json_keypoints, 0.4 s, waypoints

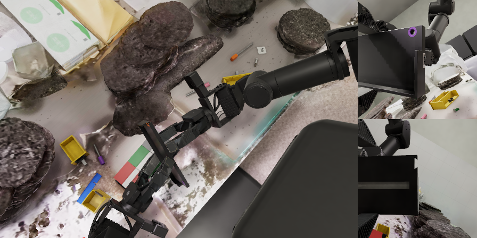R 323 3 255, 16 98 11, 50 1 -87, 102. L 295 -3 236, 17 -98 9, 48 0 -87, 88. Camera 178 68 946, 22 -23 -95, -72 -69 0
{"right": {"points": [303.5, -115.1, 242.5, 292.5, 2.0, 307.9, 353.6, 3.2, 202.5]}, "left": {"points": [274.8, 114.6, 225.6, 321.0, -3.1, 189.0, 268.7, -3.5, 283.6]}}

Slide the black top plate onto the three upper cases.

{"right": {"points": [297.6, -138.1, 238.4, 287.5, -20.4, 302.7, 347.9, -20.3, 197.2]}, "left": {"points": [274.9, 114.6, 225.4, 311.1, -3.2, 207.0, 278.6, -3.3, 265.6]}}
